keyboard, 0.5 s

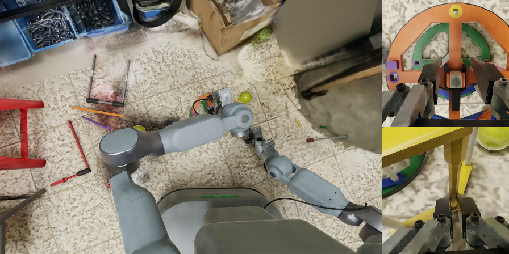R 359 1061 62, -29 71 64, 91 0 41, 8. L 179 929 134, -8 97 25, 96 0 30, 35. Camera 1105, 9 100 5, 100 -9 0

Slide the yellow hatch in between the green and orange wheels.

R> d1 f1 s1 x8 L> a3 f35 w9 x7
